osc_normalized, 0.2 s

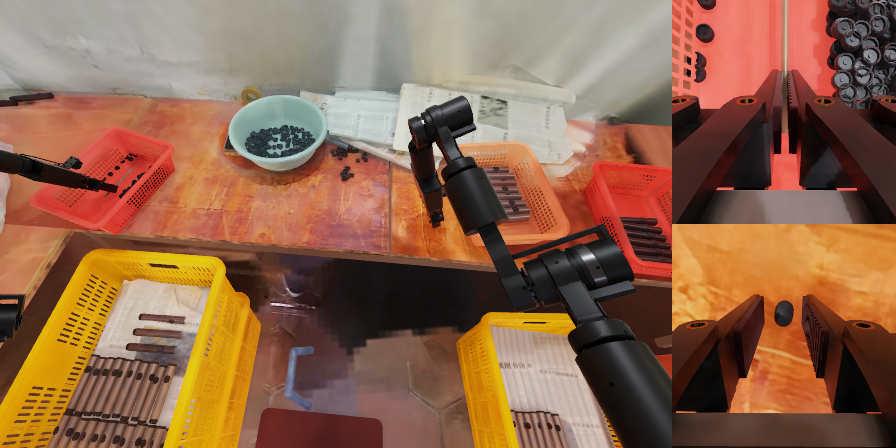R 665 -288 19, 10 -34 -93, -96 -28 0, 29. L 679 665 32, 44 -14 -89, -28 -96 0, 3. Camera 167 -51 751, 53 4 -85, 9 -100 0

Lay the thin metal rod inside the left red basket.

[0.002, 0.001, 0.000, 0.000, 0.000, 0.000, 0.46, 0.001, 0.002, 0.001, 0.004, -0.014, 0.000, 0.66]
